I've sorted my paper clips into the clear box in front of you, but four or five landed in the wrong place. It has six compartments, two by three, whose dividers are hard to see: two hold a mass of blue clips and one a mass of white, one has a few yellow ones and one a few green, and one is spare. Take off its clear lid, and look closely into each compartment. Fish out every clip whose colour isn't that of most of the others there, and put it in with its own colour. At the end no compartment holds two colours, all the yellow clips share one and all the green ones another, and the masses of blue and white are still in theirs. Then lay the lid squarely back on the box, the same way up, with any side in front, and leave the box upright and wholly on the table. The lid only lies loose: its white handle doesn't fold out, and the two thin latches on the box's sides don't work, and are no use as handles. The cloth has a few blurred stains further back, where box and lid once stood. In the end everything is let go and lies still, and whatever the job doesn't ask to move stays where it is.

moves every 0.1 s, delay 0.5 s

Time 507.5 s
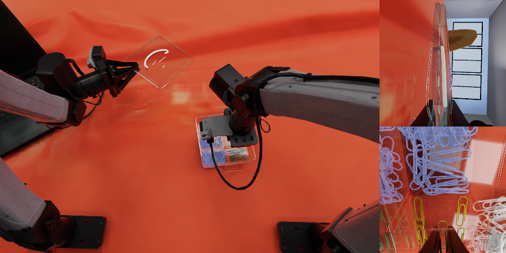C566 R533638297501600500489500599012 L464612344585509552507400506014

hold
hold
hold
hold
hold
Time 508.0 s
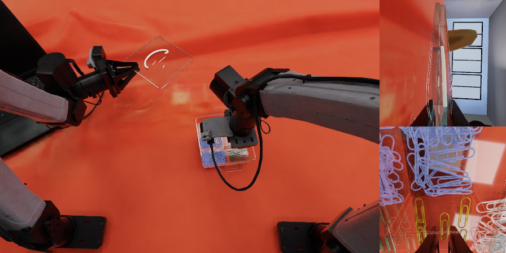C566 R534638297501600500489500599012 L464612344585509552507400506014

R500490500
R500481500
R500465500
R499450503
R492447499
R489452491
R481472478499500499506
R473487469498501499506
R469495468
R471497474500504500500
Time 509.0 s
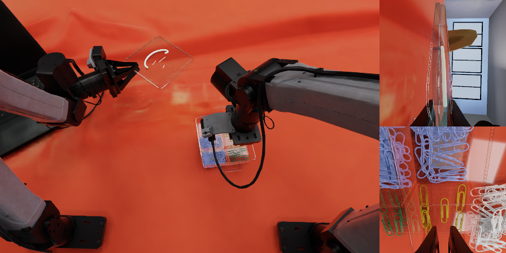C566 R533628298500600501489499599012 L464612344585509552507400506014

R475499480501505501500
R479500485501505501500
R482502489501505501500
R483502492501505501500
R486503495501504500500
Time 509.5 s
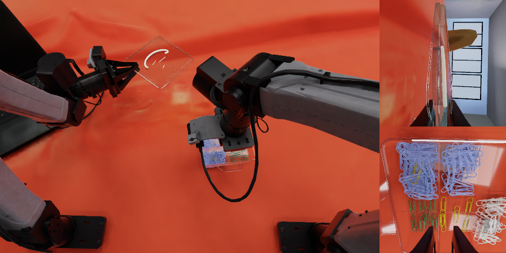C566 R524623289501600500484500599017 L464612344585509552507400506014

R489506497501503500500
R490507499501503500500
R491508500501503501500
R492510499
R493511499
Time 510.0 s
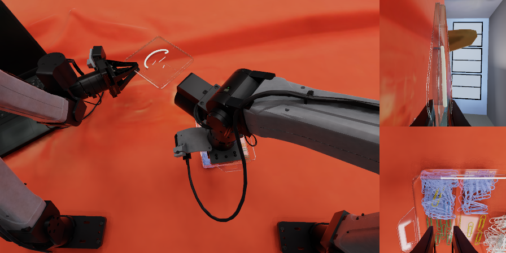C566 R518623283501600500486500599017 L464612344585509552507400506014

R494509498
R495507499
R495505498
R496504498
R496504498
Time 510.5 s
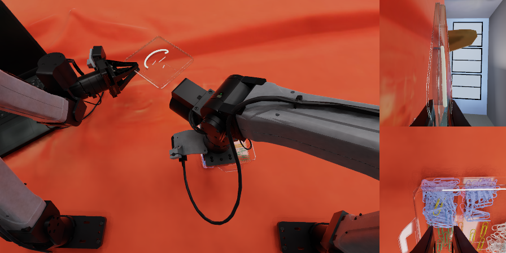C566 R517625283501600501488499599017 L464612344585509552507400506014

R497504498
R497504498
R498502499
hold
hold
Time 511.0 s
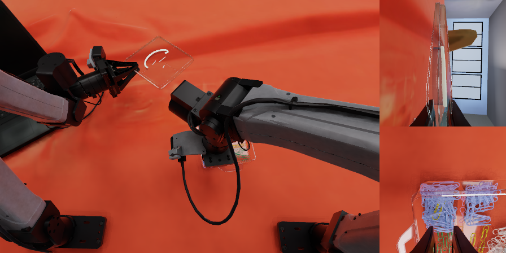C566 R516626283500600501488499599017 L464612344585509552507400506014

hold
R500508501
R500514501
R500515500
R500514502
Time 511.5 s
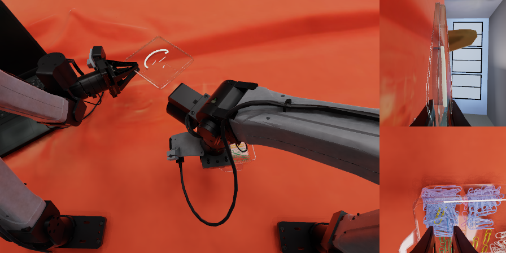C566 R515627283500600501489499599017 L464612344585509552507400506014

R498511503
R499510503
R499508503
R499507503
R499507503
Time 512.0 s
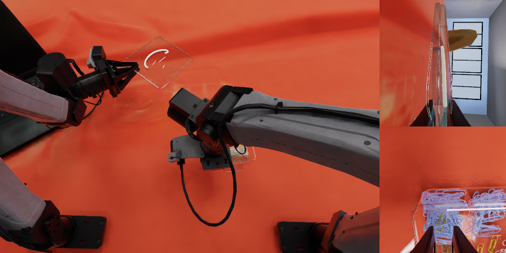C566 R516631282502600500489500599017 L464612344585509552507400506014

R500507502
R501506502
R500505502
R500503502
R501502502
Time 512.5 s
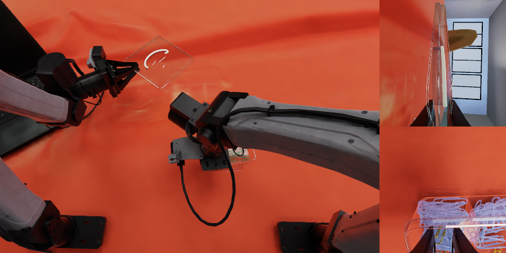C566 R515635283501600501489499599017 L464612344585509552507400506014

R501502502
R501502502
R501502502
R501501501
R501501501
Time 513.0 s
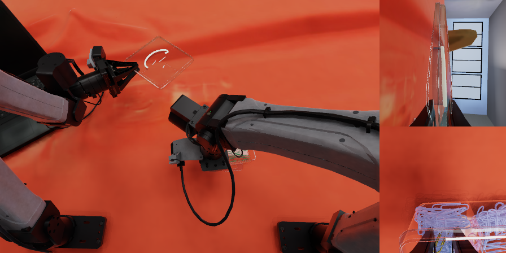C566 R515637283501600501489499599017 L464612344585509552507400506014

hold
hold
hold
R501501500500498500490
R501501500500498500490
R501501500500499500495
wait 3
R501495500
R500489500
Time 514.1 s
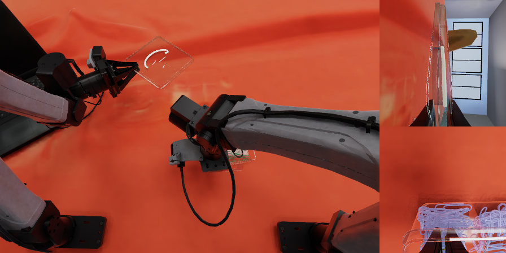C566 R515637282500600500488500599007 L464612344585509552507400506014

R500479499
R498470500
R498466500
R497464501
R498470500
R499476500
R498480500
R497481501502500502500
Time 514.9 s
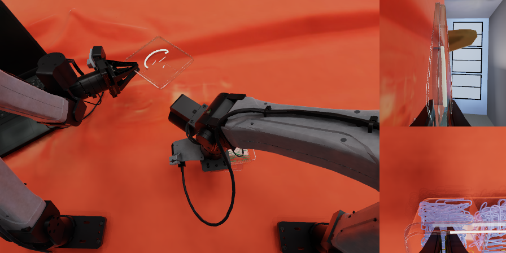C566 R516634282502600500488500599007 L464612344585509552507400506014

R497481502502500503500
R496481502502500503500
R496483502502500503500
R497489501
R499496499
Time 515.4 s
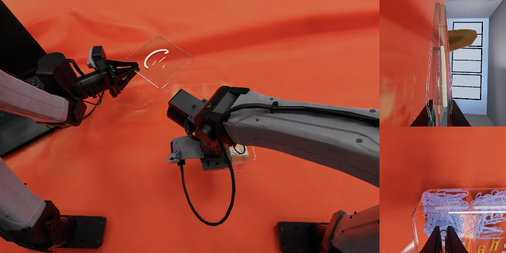C566 R516632282503600499488501599007 L464612344585509552507400506014

R501501498
R500502499
hold
hold
hold
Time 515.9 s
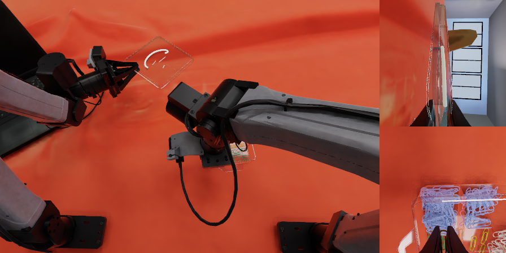C566 R515626283501600502488498599007 L464612344585509552507400506014

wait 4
R504496503
R508490506
R520489515
R529489523
R530489525
R533493524499498500500
R535496522498496500500
R531498518497496499500
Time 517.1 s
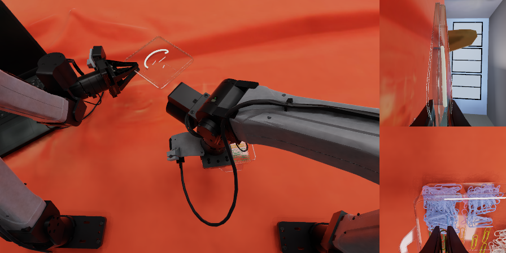C566 R516626283501600501488499599007 L464612344585509552507400506014

R526508513498496500500
R518517507498495500500
R511517502498496500500
R505519502499497501500
R501521503
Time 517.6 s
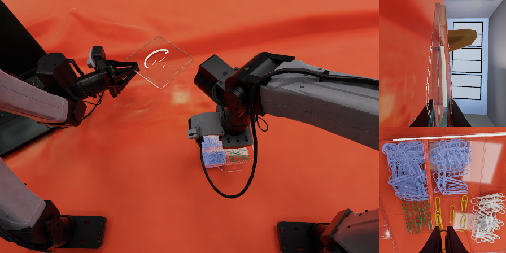C566 R529624295501600501492499600007 L464612344585509552507400506014

R501525501
R501524500
R501520501
R501517501
R501516500
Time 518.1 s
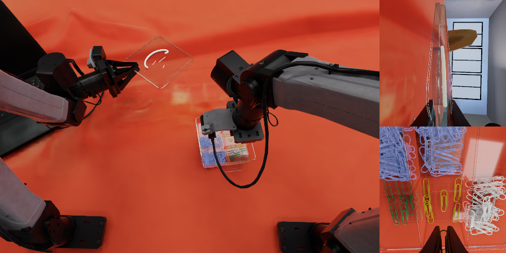C566 R534628297501600501489499599007 L464612344585509552507400506014

R502517499
R503517498
R503517498
R503514498497499500508
R503511499497499500508
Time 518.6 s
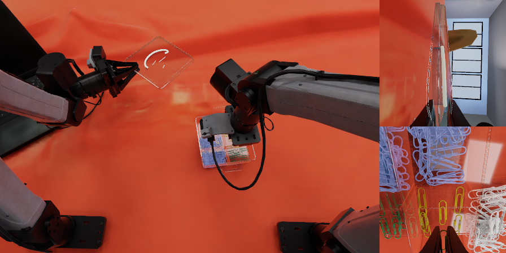C566 R533633297500600502488498599007 L464612344585509552507400506014

R503509499497499500505
R503508498
R503507498
R503507498
R503506498
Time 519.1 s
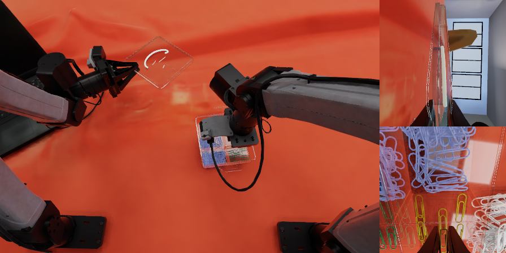C566 R533636297500600502488498599012 L464612344585509552507400506014

R502504498
R501502498
hold
hold
R500492500
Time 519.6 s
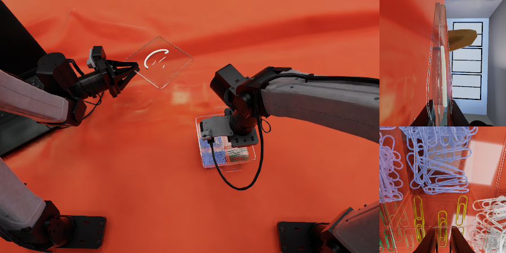C566 R534638297500600500488500599014 L464612344585509552507400506014

R500484500
R500470500
R499456501
R497446502
R497442500502501503500
R492446495500501507500
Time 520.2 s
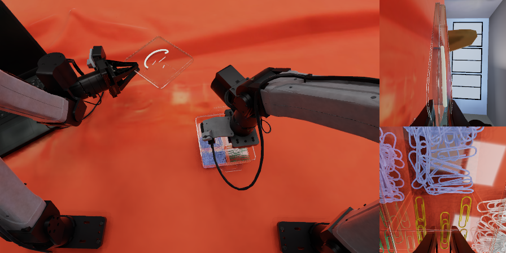C566 R534638297500600499487501599014 L464612344585509552507400506014

R487452491498501510500
R486462491498501511500
R487468492498501510500
R491476494499501507500
R494481497500501505500
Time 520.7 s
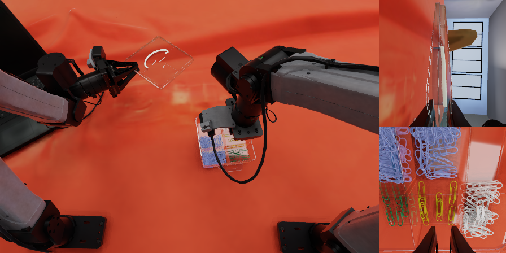C566 R532624298498600500487500599014 L464612344585509552507400506014

R496483499502501504500
R497484500502501503500
R498485500503501503500
R498485501503501503500
R498486501503501502500
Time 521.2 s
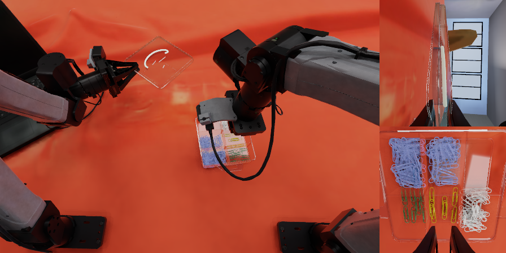C566 R528617296490599496487503599014 L464612344585509552507400506014

R498491501
R499497500
hold
hold
hold
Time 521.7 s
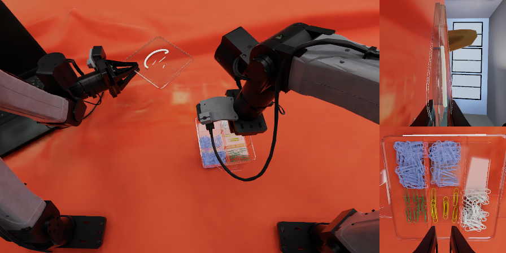C566 R528615296488599497487502599014 L464612344585509552507400506014

hold
hold
hold
hold
hold
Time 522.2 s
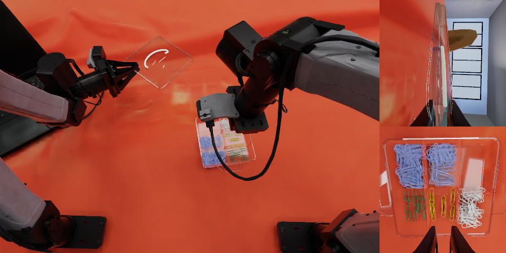C566 R528613296487599498488500599014 L464612344585509552507400506014

hold
R501501500500503500500 L508501495500504500500
R500500500500507499500 L515502490500507500500
R500500499500512499500 L526503481500513500500
R500499499500516499500 L536505474500517500500
R500499499500515499500 L535505474500517500500
R500498499500516499500 L535507471499518500500
R500498499501518499500 L533509468499519500500
R499498499501517499500 L531510469498519501500
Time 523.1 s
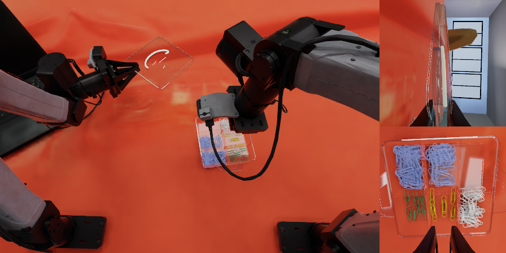C566 R528613296487599498492501600014 L465612343586509551507400506014

R499497498501518499500 L532512466498520501500
R499498499501520499500 L532512463498521501500
R500498499501518499500 L529511466498519500500
R500498499501519499500 L527510463498519500500
R500499499501519499500 L526510461498519500500
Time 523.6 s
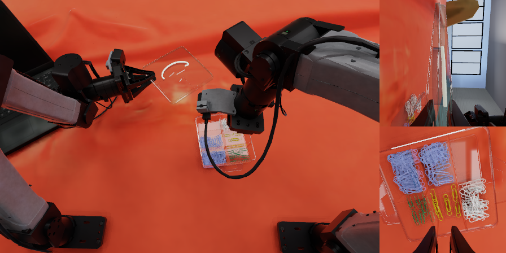C566 R528612296488599500514502599014 L479612333595508530508400502014

R500499499501518499500 L525509460498519501500
R500499499502519499500 L524511456498519501500
R500499499502520499500 L522511454498519501500
R500499499502518500500 L518510456498517501500
R499499500502521500500 L514511462498515500500
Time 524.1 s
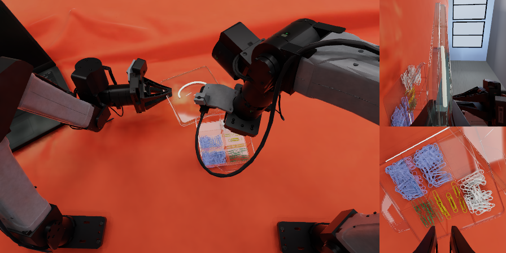C566 R527612296490599502535502594014 L491614321599508508508400500014

R499500500502523500500 L511512467498513500500
R499500500502518500500 L506510477498509500500
R499500500502519500500 L503515483498507500500
R499499501503519500500 L500519488498505500500
R499499502503517500500 L500519490498504500500
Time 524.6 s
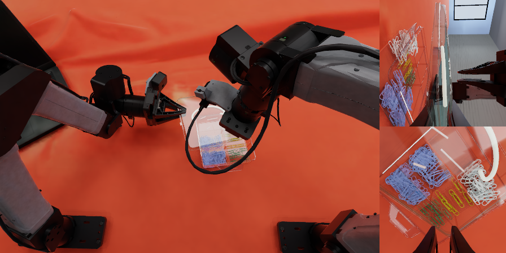C566 R528611294492600504556501583014 L499617306599509488509400498014

R499499502503516500500 L500517491499503500500
R499500502503515500500 L500512492500503500500
R499500502503515500500 L500511492500503499500
R499500502503514500500 L500512493500503500500
R499500502503518501500 L500510492499503500500
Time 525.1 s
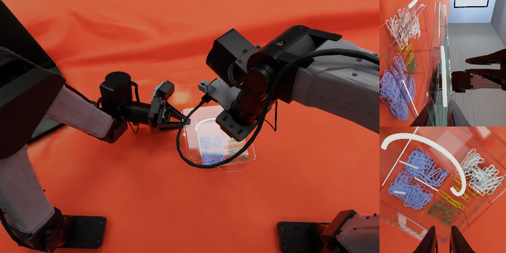C566 R527612293494600505573501568014 L501621302598509482509400500014

R499500502504522501500 L500507493499503500500
R499501502504525501500 L500507493498503500500
R498501502504527501500 L500507493498503500500
R498501503505527501500 L500506493498503500500
R498501503505526500500 L500506493497503501500
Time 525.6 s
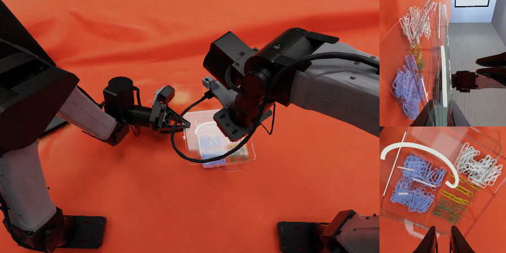C566 R527612293495600506584501553014 L501624302598509482509400498014

R499501503505521500500 L500506494497502501500
R500501504504517500500 L501505495497502501500
R500501505504511500500 L501505496497501501500
R500500505504506500500 L501504497
R500500504504503500500 L500504498
